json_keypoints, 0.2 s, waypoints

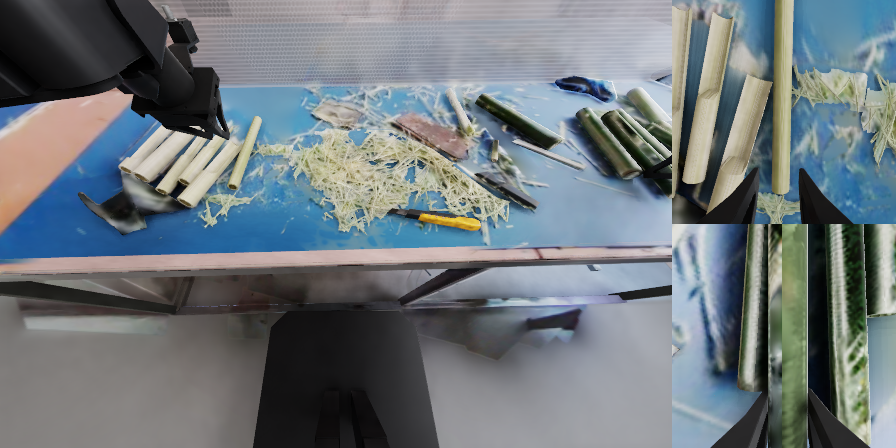R 490 -614 30, 43 -6 -90, -14 -99 0, 25. L 528 240 99, 35 0 -93, 0 -100 0, 28. Base. Camera 219 26 305, 50 0 -86, 0 -100 -1
{"right": {"points": [438.6, -607.4, 138.4, 493.4, -592.3, 30.4, 487.0, -636.6, 30.2]}, "left": {"points": [485.8, 240.3, 210.8, 528.3, 215.8, 98.7, 528.5, 263.8, 98.5]}, "base": [0.0, 0.0, 0.000]}

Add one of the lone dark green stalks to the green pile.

{"right": {"points": [437.8, -608.4, 132.7, 491.7, -606.2, 25.0, 488.8, -626.0, 25.0]}, "left": {"points": [485.8, 240.3, 210.8, 528.3, 215.8, 98.7, 528.5, 263.7, 98.5]}, "base": [0.0, 0.0, 0.001]}
